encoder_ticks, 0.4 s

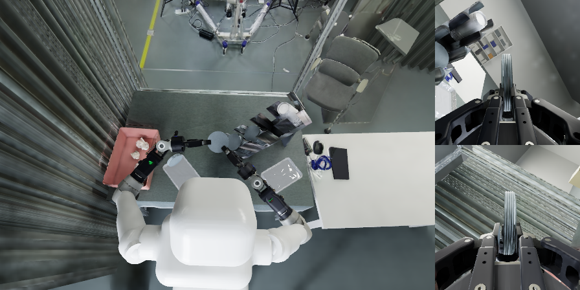R joints -11 -32 33 -119 -11 -4 2, 391 -68 371, 63 71 31, 53 -11 -84, 22. L joints -41 27 -42 -86 34 -19 -48, 418 5 378, 2 -99 13, -53 10 84, 11. Camera -15 -25 1223, 44 -1 -90, 1 -100 2
1919,1685,2427,694,1921,1999,2068,22,1580,2360,1571,1069,2435,1826,1502,11

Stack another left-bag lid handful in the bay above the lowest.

1918,1685,2427,695,1919,2001,2069,0,1579,2360,1572,1070,2436,1827,1502,0
